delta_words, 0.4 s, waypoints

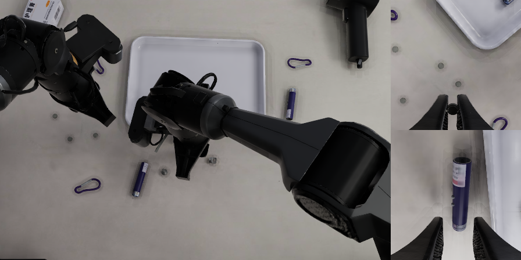R 20 826 262, 19 98 1, 22 -5 97, 24. L -163 726 305, 12 99 11, 72 -1 -69, 7. Camera 856, 1 94 33, 100 -1 0

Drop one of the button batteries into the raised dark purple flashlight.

R left 1 down 20 away 1 tipaway 1 cw 1 close 1 L right 0 tipaway 0 close 5
